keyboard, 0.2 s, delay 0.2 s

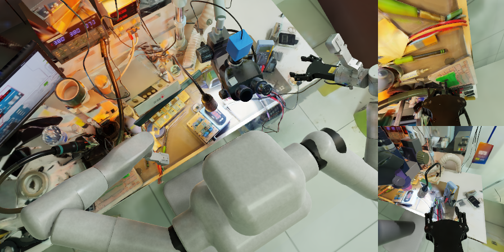R 389 899 447, -65 60 47, 61 3 79, 70. L -269 1087 123, -43 90 -12, 7 -9 -99, 9. Camera 1131, 0 97 25, 100 0 0

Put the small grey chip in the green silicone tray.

L> d1 f1 w1 x5
